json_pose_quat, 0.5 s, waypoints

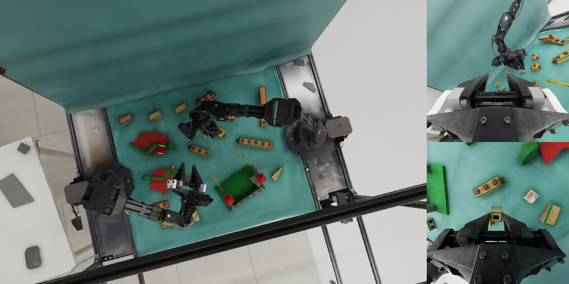R 129 -3 84, -29 11 -95, 84 51 -19, 31. L -19 92 264, 95 -30 -11, -30 -70 -64, 46. Camera -94 22 1495, 12 -4 -99, -24 -97 1
{"right": {"position": [0.129, -0.003, 0.084], "rotation": [0.156, -0.494, -0.855, 0.024], "gripper": 0.031}, "left": {"position": [-0.019, 0.092, 0.264], "rotation": [0.130, -0.651, 0.363, -0.654], "gripper": 0.046}}

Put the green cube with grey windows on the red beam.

{"right": {"position": [0.060, 0.051, 0.200], "rotation": [0.478, -0.550, -0.684, 0.045], "gripper": 0.000}, "left": {"position": [-0.012, 0.092, 0.261], "rotation": [0.135, -0.648, 0.363, -0.656], "gripper": 0.047}}
